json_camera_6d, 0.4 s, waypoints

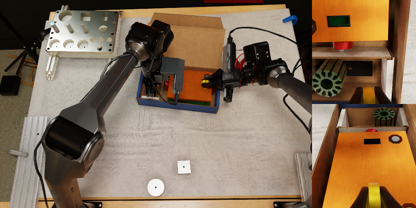R 160 -66 856, -83 12 55, 11 -92 37, 9. L -4 -66 832, 7 35 94, -12 93 -34, 9. Camera 853, -7 -37 -93
{"right": {"position": [0.160, -0.066, 0.856], "rotation": [-0.549, -0.363, -0.753, 0.106, -0.924, 0.368], "gripper": 0.009}, "left": {"position": [-0.004, -0.066, 0.832], "rotation": [0.991, 0.086, -0.103, -0.116, 0.934, -0.337], "gripper": 0.009}}

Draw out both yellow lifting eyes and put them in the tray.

{"right": {"position": [0.160, -0.066, 0.856], "rotation": [-0.549, -0.363, -0.753, 0.106, -0.924, 0.368], "gripper": 0.000}, "left": {"position": [-0.006, -0.060, 0.837], "rotation": [0.991, 0.091, -0.099, -0.121, 0.925, -0.361], "gripper": 0.000}}
